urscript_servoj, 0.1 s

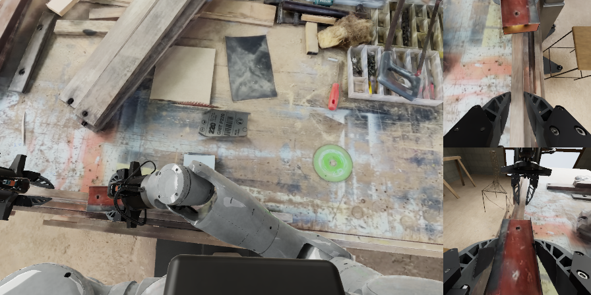R joints -81 -92 29 -100 -18 43 43, 181 294 88, -5 80 -59, 100 6 0, 63. L joints 14 15 17 -92 -13 -27 -63, 190 470 64, -2 -38 -93, -100 6 0, 21. Camera 101 22 824, 29 1 -96, 4 -100 0
servoj([-1.4200, -1.5993, 0.5142, -1.7532, -0.3123, 0.7497, 0.7568]) # right
rq_move(53) # right
servoj([0.2480, 0.2615, 0.3054, -1.6041, -0.2291, -0.4649, -1.1017]) # left
rq_move(188) # left

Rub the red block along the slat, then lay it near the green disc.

servoj([-1.4058, -1.6045, 0.5003, -1.7364, -0.2963, 0.7536, 0.7400]) # right
rq_move(106) # right
rq_move(238) # left
